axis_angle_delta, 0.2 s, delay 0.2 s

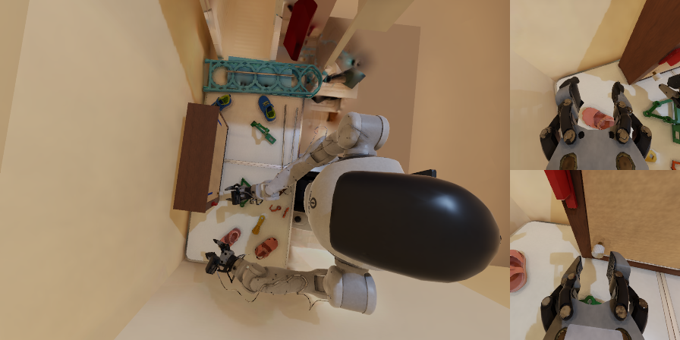R 464 49 108, 94 22 -27, 23 -97 -2, 47. L 489 294 218, 86 -29 -43, -32 -95 0, 56. Camera 323 -55 1189, 1 -4 -100, -99 -12 0

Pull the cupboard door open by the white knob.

right position: 1.7 -0.2 -1.6; rotation: -0.68 0.68 -0.28 1.8; gripper: 4.7
left position: 0.0 0.0 0.0; rotation: 0.36 -0.93 -0.06 0.1; gripper: 5.6
